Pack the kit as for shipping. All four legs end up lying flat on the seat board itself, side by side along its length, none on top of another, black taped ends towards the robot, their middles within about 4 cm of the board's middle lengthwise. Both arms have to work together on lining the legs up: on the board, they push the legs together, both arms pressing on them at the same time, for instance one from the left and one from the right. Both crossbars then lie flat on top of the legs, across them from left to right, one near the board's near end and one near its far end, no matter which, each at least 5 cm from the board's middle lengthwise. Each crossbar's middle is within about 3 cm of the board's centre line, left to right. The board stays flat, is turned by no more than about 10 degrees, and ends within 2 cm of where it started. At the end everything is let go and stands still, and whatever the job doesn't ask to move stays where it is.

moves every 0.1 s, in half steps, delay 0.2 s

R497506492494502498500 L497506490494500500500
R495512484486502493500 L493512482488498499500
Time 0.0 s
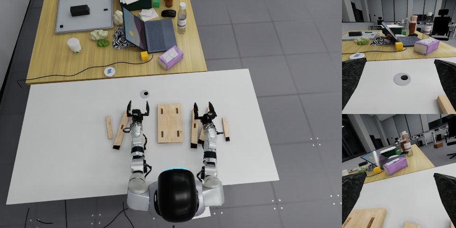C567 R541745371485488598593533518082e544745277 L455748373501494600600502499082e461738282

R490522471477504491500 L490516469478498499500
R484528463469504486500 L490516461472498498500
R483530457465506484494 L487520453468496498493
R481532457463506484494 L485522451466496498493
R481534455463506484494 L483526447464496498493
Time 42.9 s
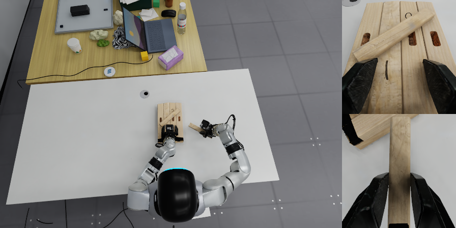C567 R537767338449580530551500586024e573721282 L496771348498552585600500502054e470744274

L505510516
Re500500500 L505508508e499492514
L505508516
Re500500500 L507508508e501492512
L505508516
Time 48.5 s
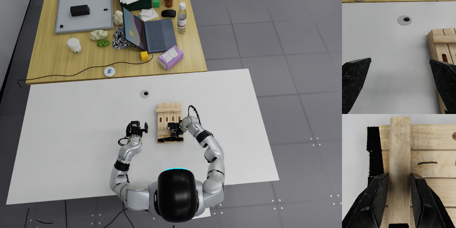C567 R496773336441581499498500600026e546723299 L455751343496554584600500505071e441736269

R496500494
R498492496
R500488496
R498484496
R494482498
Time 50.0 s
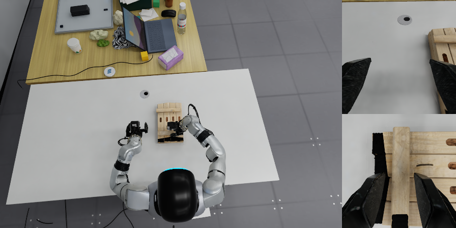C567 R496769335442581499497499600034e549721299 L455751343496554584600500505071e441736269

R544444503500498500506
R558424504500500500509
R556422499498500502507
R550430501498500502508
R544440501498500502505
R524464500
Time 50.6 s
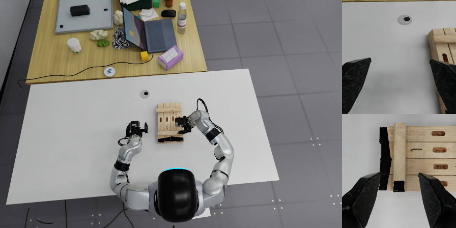C567 R508754337442582499497499600048e556715299 L455751343496554584600500505071e441736269

R510484501
R500496500
hold
hold
hold
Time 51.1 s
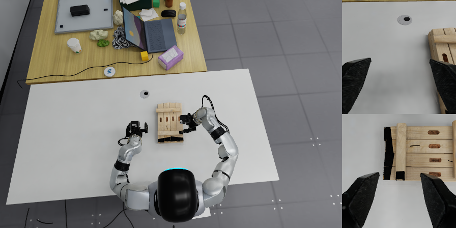C567 R511750336442581498497500600050e559712298 L455751343496554584600500505071e441736269

hold
hold
hold
hold
hold
hold
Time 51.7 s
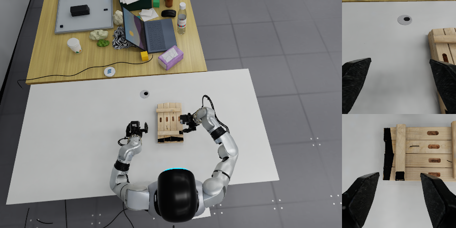C567 R511750337442581498497500600050e559712298 L455751343496554584600500505071e441736269

hold
hold
hold
hold
hold
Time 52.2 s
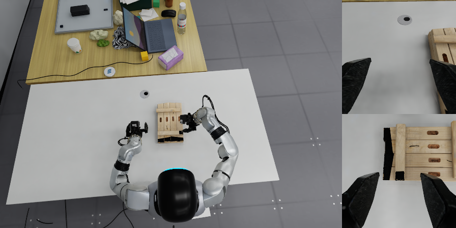C567 R511750337442581498497500600050e559712298 L455751343496554584600500505071e441736269

hold
hold
hold
hold
hold
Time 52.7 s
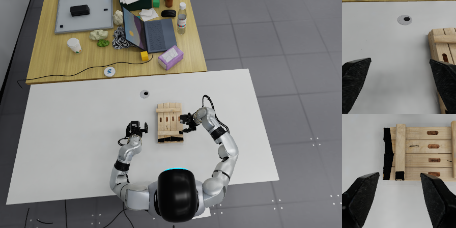C567 R511750337442581498497500600050e559712298 L455751343496554584600500505071e441736269

done
